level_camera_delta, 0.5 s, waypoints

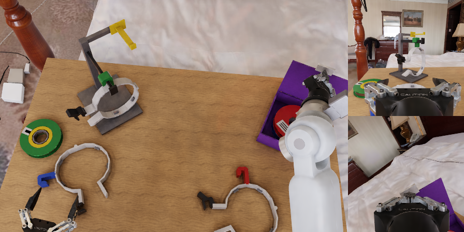R 397 736 531, 41 37 83, 69 47 -55, 0. L -293 858 244, 22 10 97, 97 -4 -22, 101. Camera 1076, 0 88 48, 100 0 0

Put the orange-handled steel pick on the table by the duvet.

R483483460498498498515
